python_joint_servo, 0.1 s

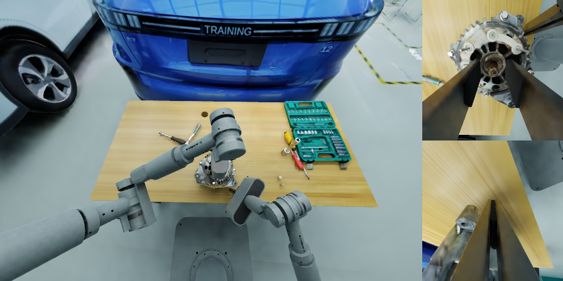R joints 123 -96 -115 -118 -4 100 146, 390 -90 48, 29 18 -94, -81 57 -14, 0. L joints -152 -114 156 -94 -19 125 12, 479 -23 161, 0 -1 -100, -100 0 0, 36. Base. Head 0 63. Camera 305 0 710, 45 1 -89, 1 -100 0
right.servo_j([2.149, -1.684, -2.002, -2.054, -0.065, 1.739, 2.553])
right.gripper.move(0.000)
left.servo_j([-2.645, -1.985, 2.716, -1.647, -0.340, 2.177, 0.202])
left.gripper.move(0.036)
base.move(0.000, 0.000, 0.000)
head.move(0.000, 1.099)

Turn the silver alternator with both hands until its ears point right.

right.servo_j([2.141, -1.674, -2.002, -2.054, -0.055, 1.717, 2.555])
left.servo_j([-2.644, -1.985, 2.716, -1.645, -0.338, 2.173, 0.203])
left.gripper.move(0.009)
